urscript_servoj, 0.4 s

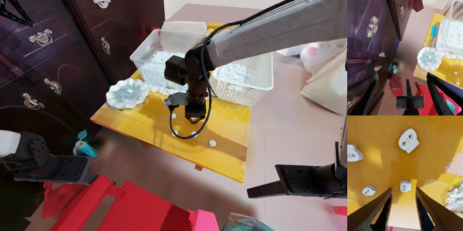R joints 59 125 93 -59 0 -28, 207 -48 19, -1 -1 -100, 100 -4 -1, 47. L joints 12 77 99 -83 5 11, 280 445 318, 50 2 -87, 0 -100 -2, 98. Camera -83 0 424, 59 6 -81, 5 -100 -3
servoj([1.0366, 2.1859, 1.6271, -1.0280, -0.0054, -0.4950]) # right
rq_move(133) # right
servoj([0.2155, 1.3450, 1.7304, -1.4440, 0.0896, 0.1879]) # left
rq_move(0) # left

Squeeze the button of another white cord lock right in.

servoj([1.0372, 2.2198, 1.6081, -0.9654, -0.0036, -0.4948]) # right
rq_move(130) # right
